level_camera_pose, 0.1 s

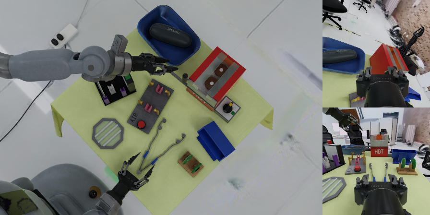R -53 1402 120, 59 30 75, 78 1 -62, 66. L 36 1264 437, 81 56 17, 51 -53 -68, 56. Camera 1448, 0 98 22, 100 0 0
R487851280559530575578501438066 L509816359581556517551447432056

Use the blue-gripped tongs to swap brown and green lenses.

R487851280560530575578500437067 L509815357583554513541456421056
